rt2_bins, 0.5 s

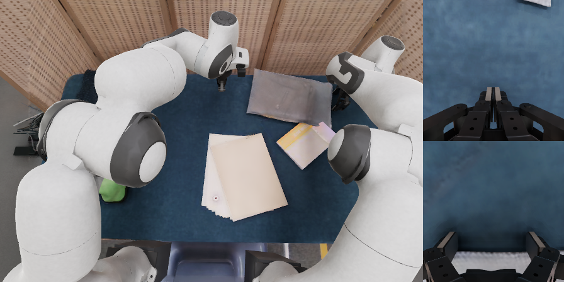R 707 -495 11, 0 2 -100, -99 14 0, 74. L 684 -4 84, 1 -1 -100, -100 -8 -1, 2. Camera 154 -17 858, 36 4 -93, 9 -100 -1

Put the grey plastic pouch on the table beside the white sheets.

0 131 158 128 128 129 144 32 128 128 128 128 128 128 255
